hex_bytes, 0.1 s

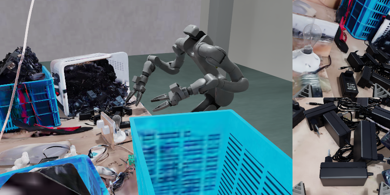R -116 763 1965, -43 76 -48, -74 0 67, 101. L 49 651 1636, -91 42 6, -11 -37 92, 81. Camera 843, 0 34 94, 100 0 0

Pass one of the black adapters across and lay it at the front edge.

8127FA81480D7CC80E2967F983783B7B27DC7D34E3
